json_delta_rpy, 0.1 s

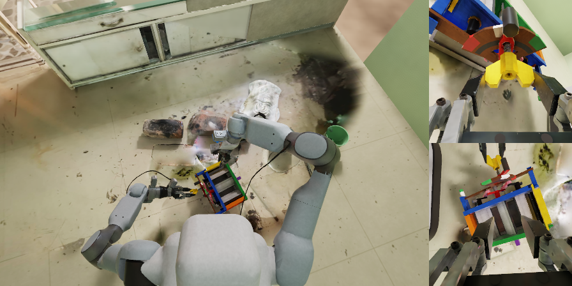R 438 -31 370, -25 23 -94, 96 17 -21, 35. L 337 118 159, 8 -93 -35, -63 -32 71, 56. Camera 46 15 1509, 41 -2 -91, 0 -100 2

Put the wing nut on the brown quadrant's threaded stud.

{"right": {"grip": 0.36}, "left": {"position": {"x": 0.8, "y": -1.8, "z": 0.2}, "grip": 0.15}}
